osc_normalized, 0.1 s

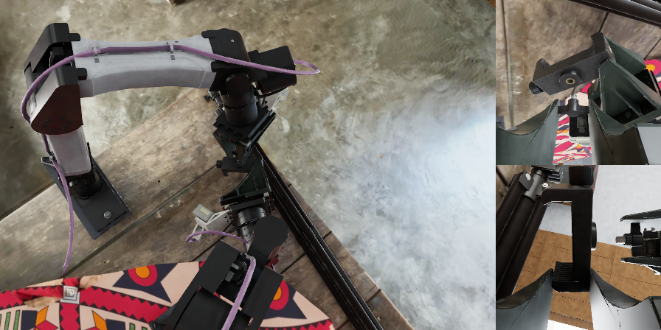R 302 -2 105, 40 89 -22, 2 23 97, 32. L 284 38 149, -3 -26 -96, 28 -93 24, 27. Camera 133 -187 893, 20 25 -95, 79 -62 0

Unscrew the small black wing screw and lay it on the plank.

[0.000, 0.000, 0.000, 0.000, 0.000, 0.000, 1.00, -0.011, 0.043, 0.021, 0.000, 0.000, 0.000, 1.00]
